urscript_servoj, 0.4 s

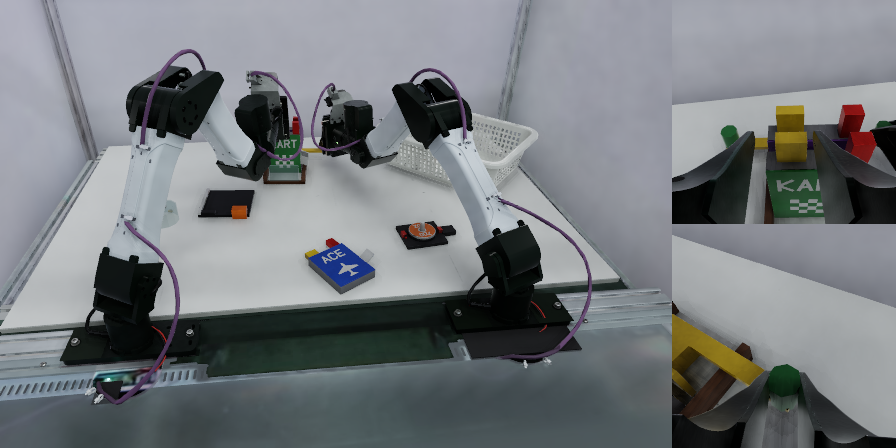R joints 22 143 94 42 0 0, 624 -54 54, 91 38 -14, 38 -92 0, 22. L joints -30 124 67 67 -23 4, 543 82 160, 99 -10 14, -11 -99 0, 45. Camera -575 52 607, 82 -9 -56, -11 -99 0
servoj([0.3909, 2.4988, 1.6344, 0.7415, -0.0069, -0.0052]) # right
rq_move(195) # right
servoj([-0.5159, 2.1604, 1.1664, 1.1690, -0.4041, 0.0672]) # left
rq_move(129) # left

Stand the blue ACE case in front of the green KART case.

rq_move(255) # right
servoj([-0.5777, 1.8977, 0.9604, 0.9856, -0.4018, -0.0431]) # left
rq_move(127) # left
